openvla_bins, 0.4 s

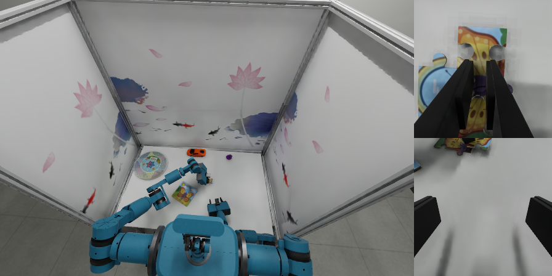R 62 457 1234, -14 -18 97, 99 -12 12, 72. L 2 342 1371, 37 61 70, -4 77 -64, 10. Camera 1294, 1 -65 -76

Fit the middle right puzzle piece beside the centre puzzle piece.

128 128 128 128 128 128 255 129 127 129 128 126 127 20
